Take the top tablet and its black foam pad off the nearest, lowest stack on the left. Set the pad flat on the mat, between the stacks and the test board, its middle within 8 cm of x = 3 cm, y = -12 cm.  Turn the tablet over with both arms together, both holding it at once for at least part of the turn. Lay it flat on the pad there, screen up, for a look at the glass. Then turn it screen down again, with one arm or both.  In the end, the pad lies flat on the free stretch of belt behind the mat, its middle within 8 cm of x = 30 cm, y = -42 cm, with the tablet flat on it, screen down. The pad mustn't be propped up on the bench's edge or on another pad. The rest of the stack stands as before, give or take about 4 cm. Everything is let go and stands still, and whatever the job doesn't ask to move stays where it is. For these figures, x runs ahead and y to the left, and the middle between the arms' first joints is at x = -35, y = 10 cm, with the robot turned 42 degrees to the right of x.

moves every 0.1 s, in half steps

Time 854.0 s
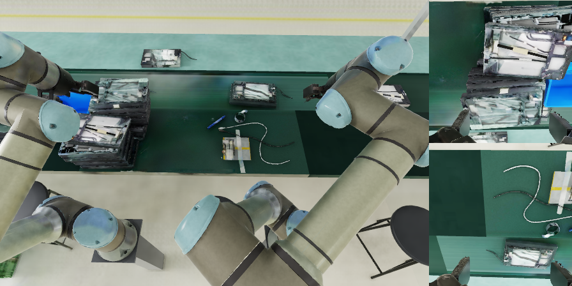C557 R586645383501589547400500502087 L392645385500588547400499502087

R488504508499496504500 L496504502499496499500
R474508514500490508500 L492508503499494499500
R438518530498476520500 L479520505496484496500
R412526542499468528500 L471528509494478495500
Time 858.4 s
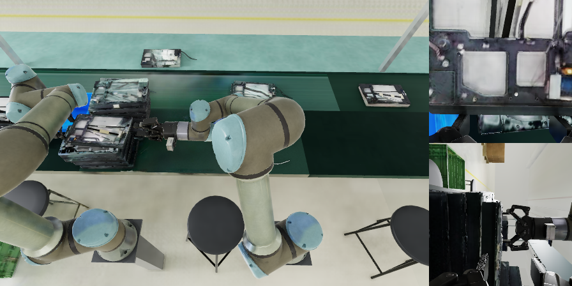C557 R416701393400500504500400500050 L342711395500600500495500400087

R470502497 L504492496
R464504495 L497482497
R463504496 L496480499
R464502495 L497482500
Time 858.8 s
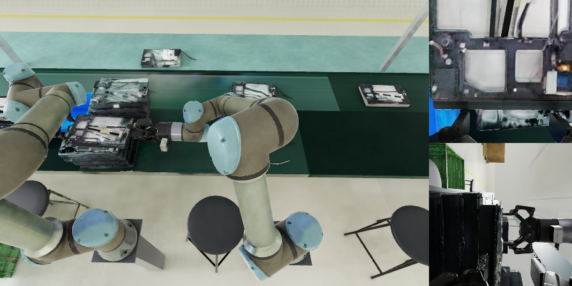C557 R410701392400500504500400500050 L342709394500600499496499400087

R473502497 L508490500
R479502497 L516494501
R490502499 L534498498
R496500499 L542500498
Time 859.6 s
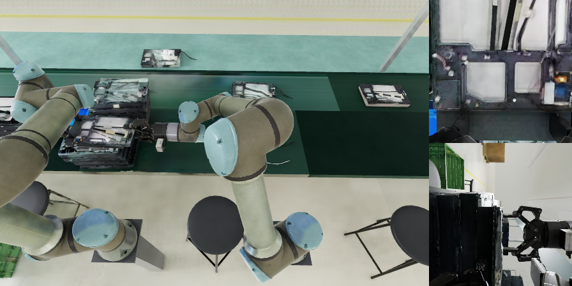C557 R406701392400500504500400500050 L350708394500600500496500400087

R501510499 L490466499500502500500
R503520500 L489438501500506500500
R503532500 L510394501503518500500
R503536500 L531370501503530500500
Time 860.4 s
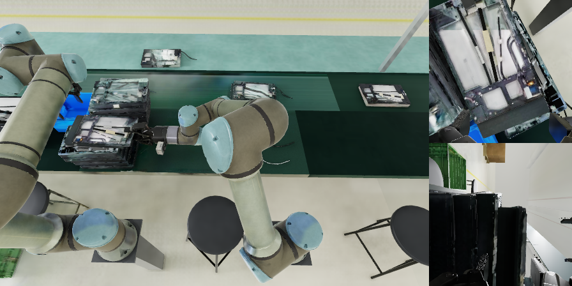C557 R405707392400500504500400500050 L364675394500600500450500413087

R470500500 L599436500500582500500
R472502502 L599436500500582500500
R480502501 L596436500500578500500
R487502502 L594440501500576500500
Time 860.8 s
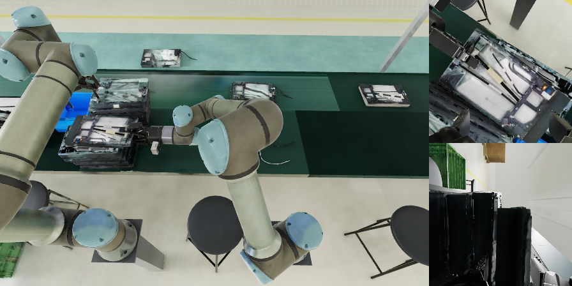C557 R400707392400500504500400500050 L382663394500600499413500450087

R496500502 L576450499503562500500
L562460499503552500500
L538474499501532499500
L524482500500520500500
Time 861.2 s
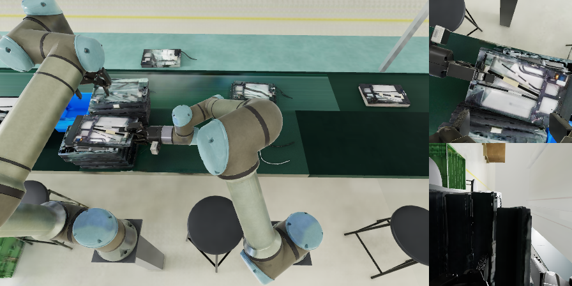C557 R400707392400500504500400500050 L393657394500600500403500477087

L508494500500506500500
L504498501
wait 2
R500500503
R500500508
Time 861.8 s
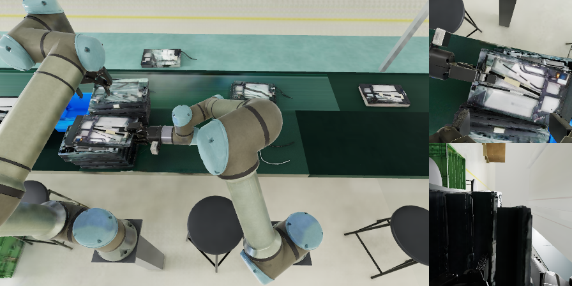C557 R400707392400500504500400500050 L394656394500600500402500479087

R501500511500500500460
R501500511500500500460
R502500507500500500460
R502500504500500500467
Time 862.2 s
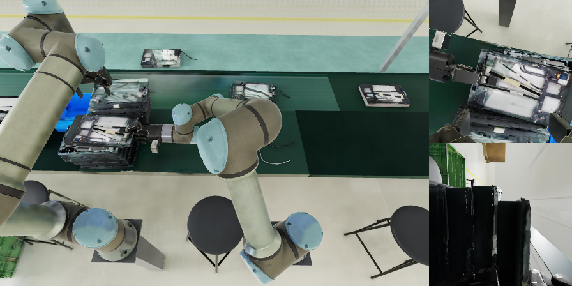C557 R400707394400500504500400500024 L394656394500600500402500479087

R501500501500500500476
R500500500500500500476
R500500500501500501477
R500490500
R500480500
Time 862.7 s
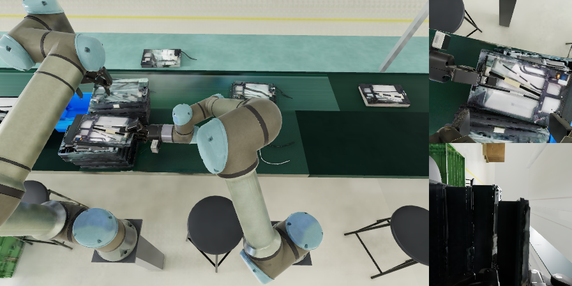C557 R400707394400500504500400500023 L394656394500600500402500479087

R504464493
R505450486500502500490
R523460459500512500490
R538478437500520500490
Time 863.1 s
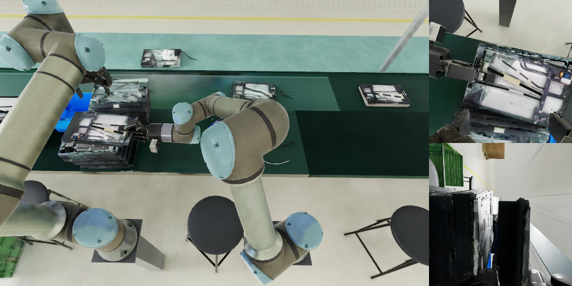C557 R402701389400500509500400501023 L394656394500600500402500479087

R566492411501534501490
R582492399501542501490
R601494400501552501490
R605492409500556500490
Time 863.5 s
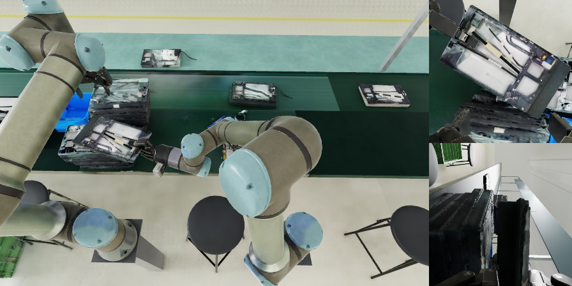C557 R418700372407500536500400501023 L394656394500600500402500479087

R607494429500560500490
R603494442500560500490
R598496456501560501490
R595496459501560501490
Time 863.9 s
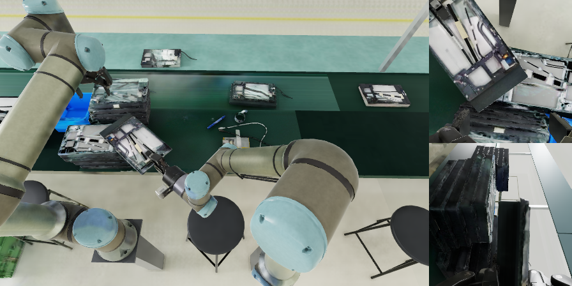C557 R437700362428501569500400501023 L394656394500600500402500479087

R591496464501562501490
R589496467500562500490
R585500474500560500490 L503500500
R584504478500560500490 L504500498
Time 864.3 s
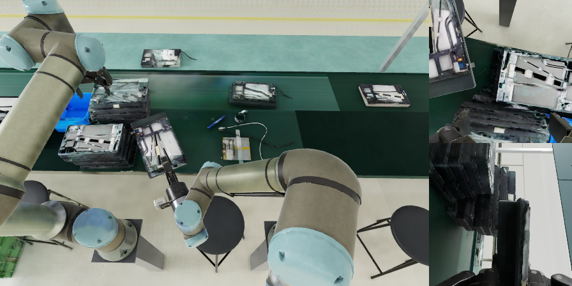C557 R453700356460500592500400500023 L394656394500600500402500479087

R576524490500556500490 L524506500499502501500
R566542498500552500490 L540510501499502504500
R549578514500538500490 L574518502496504507500
R537600522500530500490 L592522502496504510500
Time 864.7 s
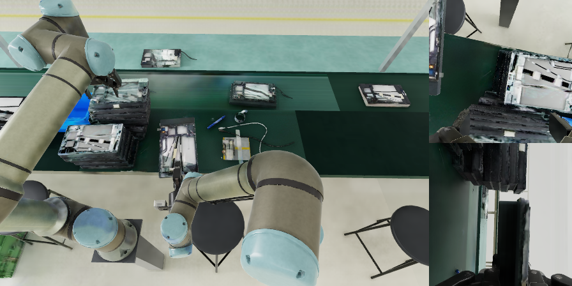C557 R465710357490500599500400500023 L403658394497600499402497481087

R521624527500516500490 L616528502495506512500
R513630525500508500490 L625534502495506512500
R505618518 L632536503494506513490
R503602511 L632534503494506513490
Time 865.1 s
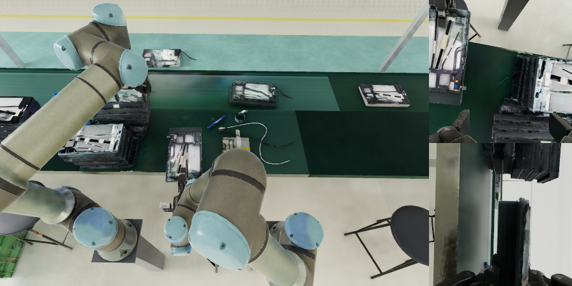C557 R467730361495500600500400500023 L423663395491599497402490485087

R502572504 L633532504494506513481
R500554503 L633532504495506512490
R499530501 L633532504495506512481
R499522501 L633532504495506512490
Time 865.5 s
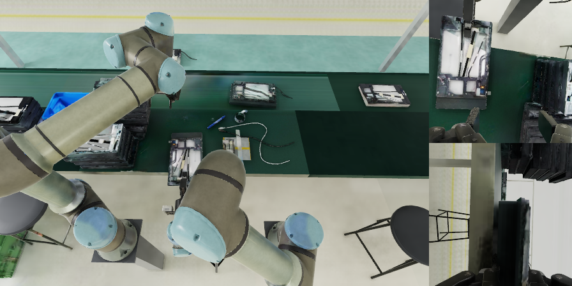C557 R467741361495500600500400500023 L448669395482598494402482489068

R500510500 L633532504494506513481
R500504500 L632534503494506513490
R500500500500500500515 L623532503495504512481
R500500500500500500515 L613528502496504510490
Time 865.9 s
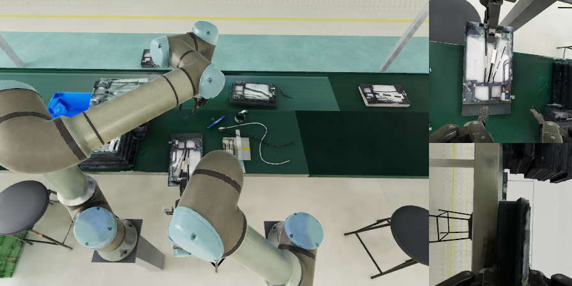C557 R467743361495500600500400500026 L474676396474596491404473494045

R500500500500500500515 L588522501498504509491
R500500500500500500509 L568518502496504507500
R501500493 L536510502
R501500484 L520506502
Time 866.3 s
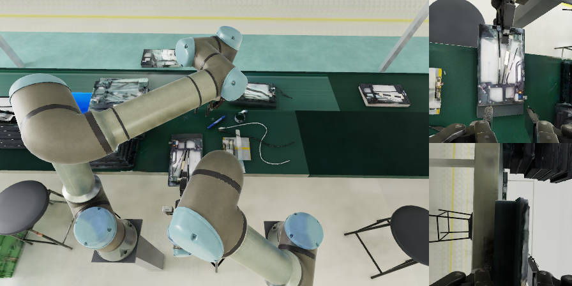C557 R467743361495500600500400500038 L485678396470595490405469496039

R501500469 L504502498
R502500456
R501498460
R501496472
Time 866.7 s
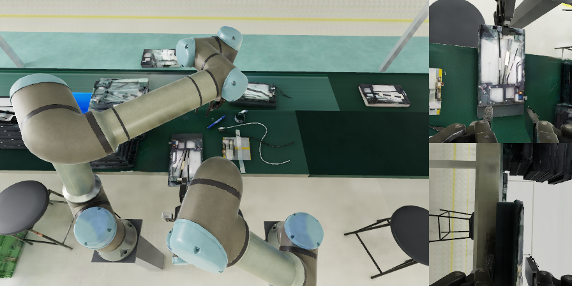C557 R467743354495500600500400500038 L486678396470595490405469496039

R501488487
R500482494
R500484500
R500492500
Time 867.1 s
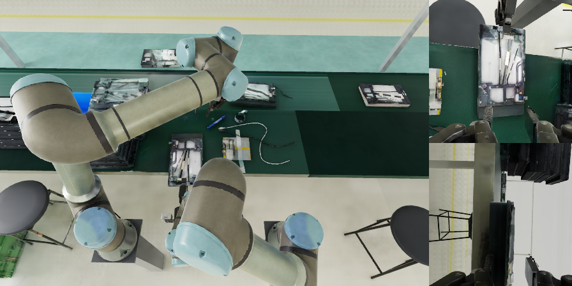C557 R467740353495500600500400500038 L486678396470595490405469496039

hold
hold
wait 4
R500500500500500500462
R500500500500500500462
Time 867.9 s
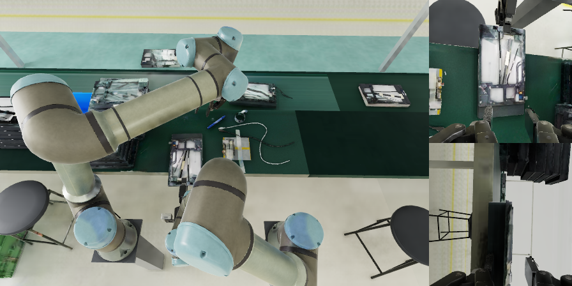C557 R467740353495500600500400500029 L486678396470595490405469496039

R500500500500500500463
R500500500500500500479
R500500500500500500492
R500500500500500500492
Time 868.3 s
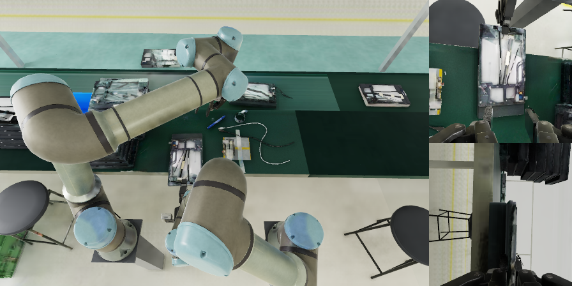C557 R467740353495500600500400500009 L486678396470595490405469496039

R500492500500500500492 L501504499500500506500
R500482500 L501508496500500508500
R500458500501500493492 L499520489500500518500
R500440500502500483492 L499528483499500526500
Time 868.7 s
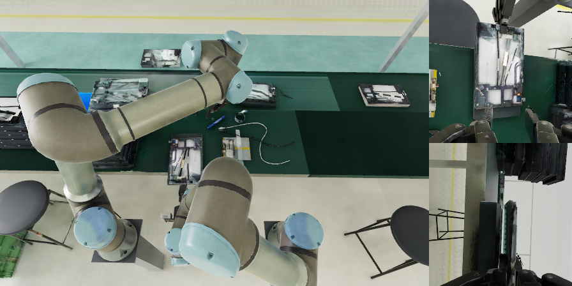C557 R467735353495500600497400500009 L486681395463592489408462496039

R500414500503500460491 L501544474499500540500
R500400500503500443491 L503552470498500547500
R500404500503500428491 L501556469497500548500
R500418500504500420491 L500552470497500545500
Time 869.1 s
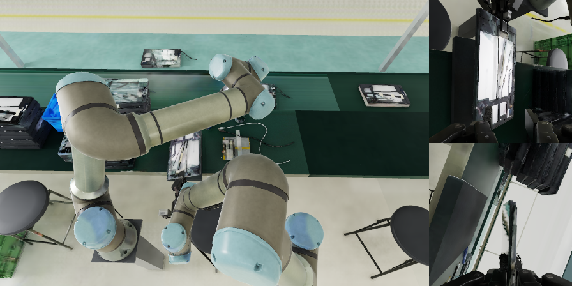C557 R468719353495500600461408498009 L486690389438578488422437497039

R500446500503500430492 L493546478499500534500
R499462499504500445491 L489542482500500527500
R497484500503500470491 L474540490499500516500
R497492500501500484491 L464542492499500510500
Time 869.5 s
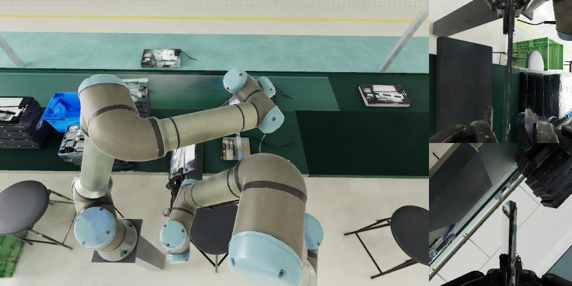C557 R468712353495500600434425497009 L484698386427567488433426497039

L456540498
L456534498
L466524499
L477516498
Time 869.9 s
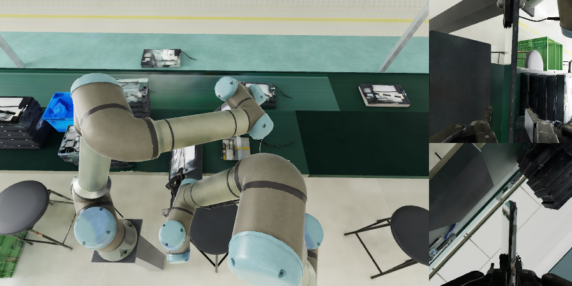C557 R468712353495500600433426497009 L477704386426566488434425497039

L490506499501500499460
L494500500501500499460
L497496500500500500461
L499498501500500500477
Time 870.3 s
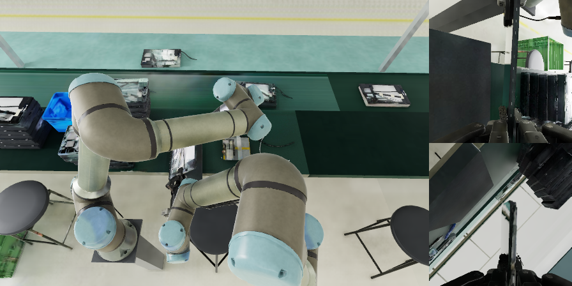C557 R468712353495500600433426497009 L476705386426566488433426496009

L499498501499500499491
L500500500499500499491
L500500500500502500491
hold
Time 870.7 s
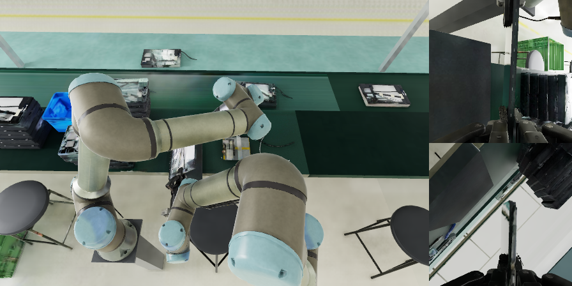C557 R468712353495500600433426497009 L476705386427567487433426497009

hold
R500502500500500494491 L497496500501500493491
R500502500502500489491 L494494500501500487491
R500500500503500473491 L489490501501500472491
